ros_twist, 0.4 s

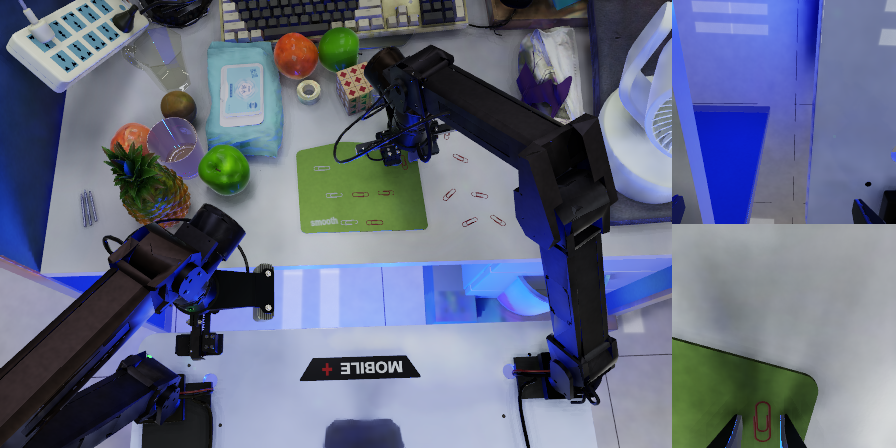R 365 -96 14, -1 -1 -100, 19 -98 1, 20. L 125 217 76, 0 1 -100, -100 3 0, 86. Camera -31 36 871, 32 -1 -95, -6 -100 -1

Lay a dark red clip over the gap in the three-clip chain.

right_twist: {linear: {x: 0.000, y: 0.002, z: -0.002}, angular: {x: 0.01, y: -0.01, z: 0.00}}
right_gripper: {position: 0.000}
left_twist: {linear: {x: 0.000, y: 0.000, z: 0.000}, angular: {x: 0.00, y: 0.00, z: 0.00}}
left_gripper: {position: 0.087}
